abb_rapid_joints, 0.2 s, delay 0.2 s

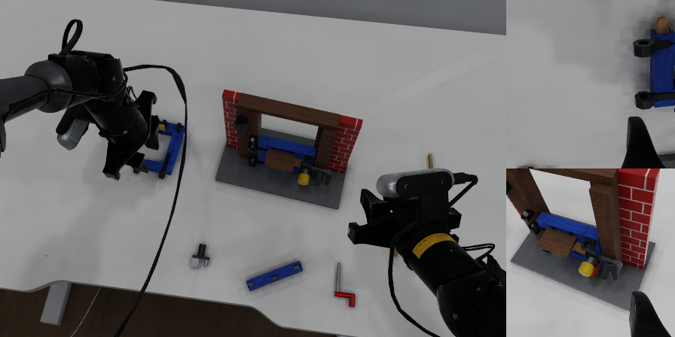R joints 30 81 -18 6 -22 9, 282 -151 190, 70 36 -62, 33 -93 -17, 27. L joints -12 118 -68 -8 44 -84, 347 204 82, -3 -15 -99, 98 -20 0, 35. Camera 5 -17 886, 39 5 -92, 13 -99 0
T_ROB_R: MoveAbsJ [30.1,80.6,-18.1,6.0,-22.0,9.0], vmax, fine, tool0;
T_ROB_R: g_MoveTo 26.8;
T_ROB_L: MoveAbsJ [-11.6,117.7,-67.7,-8.4,43.8,-84.0], vmax, fine, tool0;
T_ROB_L: g_MoveTo 35.3;

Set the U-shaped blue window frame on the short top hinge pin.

T_ROB_L: MoveAbsJ [-9.8,122.7,-68.8,-10.9,39.4,-86.0], vmax, fine, tool0;
T_ROB_L: g_MoveTo 34.5;
